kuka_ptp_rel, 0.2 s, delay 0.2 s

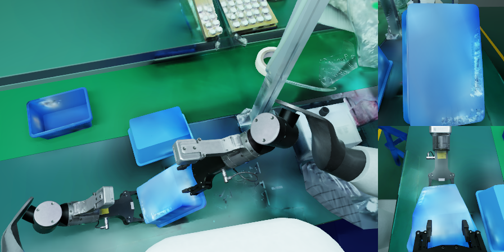R joints 36 50 -48 -127 27 52 50, 283 -5 181, 0 69 -73, 100 0 1, 51. L joints 1 56 33 -97 -21 -6 -56, 275 123 16, 1 -85 -52, -100 -1 0, 44. Camera 107 28 833, 43 -10 -90, -22 -97 0

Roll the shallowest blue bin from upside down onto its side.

R: PTP_REL {A1 1.25, A2 -2.34, A3 -0.58, A4 0.06, A5 -0.05, A6 2.43, A7 -0.57}
R: GRIP(50.1)
L: PTP_REL {A1 0.15, A2 0.36, A3 -0.20, A4 0.22, A5 -0.30, A6 -0.44, A7 -0.21}
L: GRIP(44.1)
